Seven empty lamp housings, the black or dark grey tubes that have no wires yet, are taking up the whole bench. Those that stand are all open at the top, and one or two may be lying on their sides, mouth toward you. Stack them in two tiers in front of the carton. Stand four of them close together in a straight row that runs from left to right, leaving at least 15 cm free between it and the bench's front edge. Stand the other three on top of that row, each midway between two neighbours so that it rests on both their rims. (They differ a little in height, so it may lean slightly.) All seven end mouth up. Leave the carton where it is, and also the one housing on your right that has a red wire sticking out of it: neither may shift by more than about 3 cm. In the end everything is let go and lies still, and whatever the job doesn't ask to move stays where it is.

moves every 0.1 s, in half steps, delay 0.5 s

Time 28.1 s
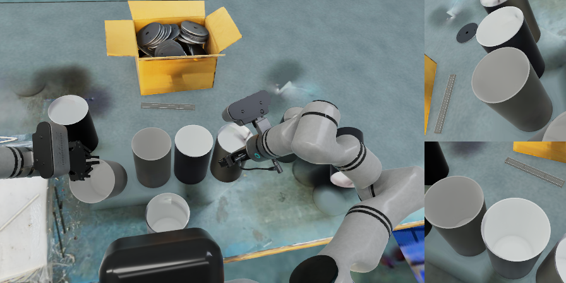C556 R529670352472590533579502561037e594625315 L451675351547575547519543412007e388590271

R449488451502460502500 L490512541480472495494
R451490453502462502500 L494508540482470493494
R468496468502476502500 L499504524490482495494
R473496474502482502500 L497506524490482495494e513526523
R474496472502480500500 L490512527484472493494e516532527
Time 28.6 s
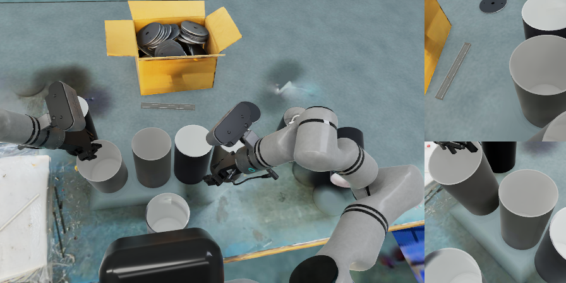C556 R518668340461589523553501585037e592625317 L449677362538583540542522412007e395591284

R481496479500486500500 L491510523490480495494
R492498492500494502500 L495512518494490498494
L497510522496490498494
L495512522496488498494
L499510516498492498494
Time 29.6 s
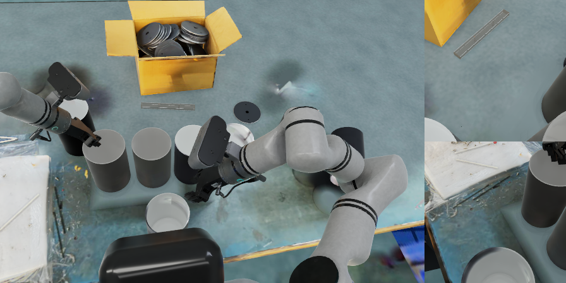C556 R507666330454588513527500596037e586625321 L446684371533589532569500428007e404600295

L495506510
L497500512
L495496512
L495496510
L495496510
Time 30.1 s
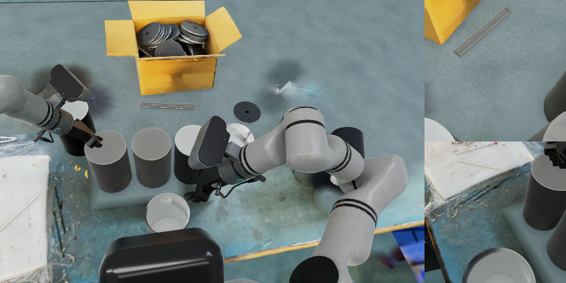C556 R507666330454588513526500596037e586626321 L446687371533589531570499428007e404603296

L497496510
L498496508
L500498506
L500498504
hold
hold
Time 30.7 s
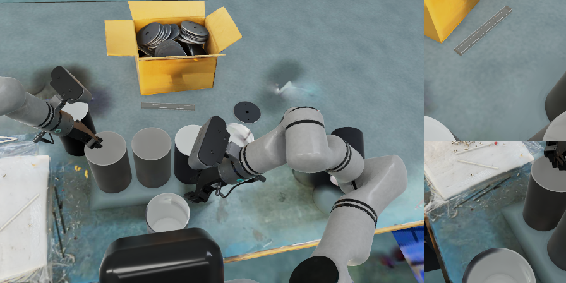C556 R507666330454588513526500596037e586626321 L446687372533589532570500429007e404603296

hold
R490516501 L500500500500500500525
R482534505 L500500500500500500525
R476548507 L500500498500500500520
R471554508
R470556506 L490482491
R472554506 L483464485
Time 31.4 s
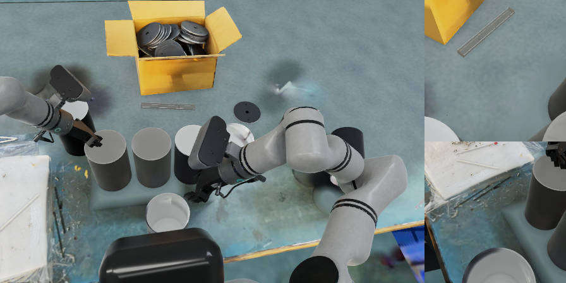C556 R507667330454588513526500596037e586626321 L446687373533589533570500429008e404603296

R476548507500500500496 L477446481
R480540507 L475438479
R484528505498502500484 L462446498504484496505
R488522503498502500485 L451456515508468494505
R494512502500500500471 L447468523510464495505
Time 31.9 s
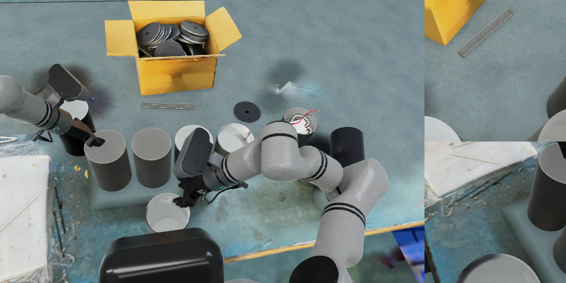C556 R500679331454588513526500597037e582635321 L445685372533588533570500429030e403602295

R500504500500500500478 L448474525512464495500e474486466
R502500502500500500489 L459482520510470495500e480492473
R502500502500500500493 L465486514508478496500
R502486502500500498493 L482492507504488498500
R502472502500502498493 L492500502
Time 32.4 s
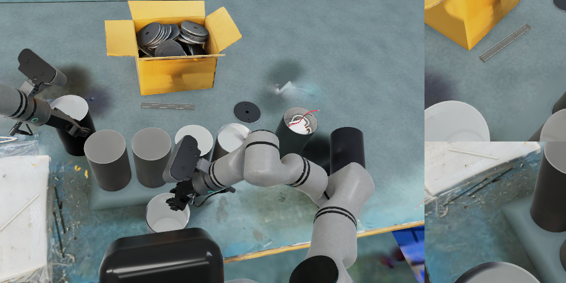C556 R496687332454588512526500596017e579640320 L437672372531586541580500440034e398595288

R498450504 L498502498
R498438504 L498504498
R498430504 L498504498
R500434506 L498504498
R500456504
